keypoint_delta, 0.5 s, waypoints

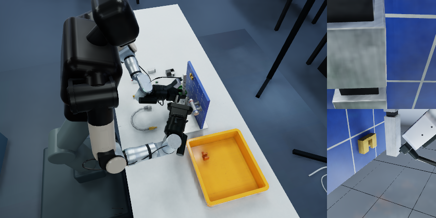R 89 866 691, 25 -14 96, -97 -3 24, 36. L 111 1009 842, 90 35 25, 27 0 -96, 37. Camera 1114, 0 81 59, 100 0 0

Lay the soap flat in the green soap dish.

R500500500504500499496500501 L482493495502500495499501504
